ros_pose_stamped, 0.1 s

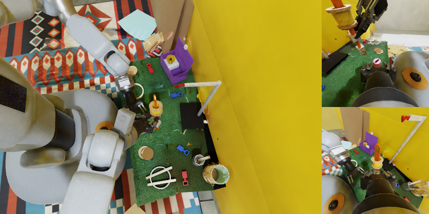R 441 -31 151, 51 43 -74, 75 -64 15, 28. L 368 -22 17, 12 -81 -58, -99 -15 0, 63. Camera 422 -247 848, 7 34 -94, 98 -19 0
right_pose: {position: {x: 0.4415, y: -0.0308, z: 0.1507}, orientation: {x: -0.835, y: -0.416, z: -0.350, w: 0.085}}
right_gripper: {position: 0.0280}
left_pose: {position: {x: 0.3678, y: -0.0223, z: 0.0166}, orientation: {x: 0.673, y: -0.579, z: 0.349, w: 0.298}}
left_gripper: {position: 0.0629}

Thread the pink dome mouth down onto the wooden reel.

right_pose: {position: {x: 0.4414, y: -0.0308, z: 0.1507}, orientation: {x: -0.835, y: -0.416, z: -0.350, w: 0.085}}
right_gripper: {position: 0.0146}
left_pose: {position: {x: 0.3676, y: -0.0225, z: 0.0165}, orientation: {x: 0.674, y: -0.579, z: 0.349, w: 0.298}}
left_gripper: {position: 0.0644}
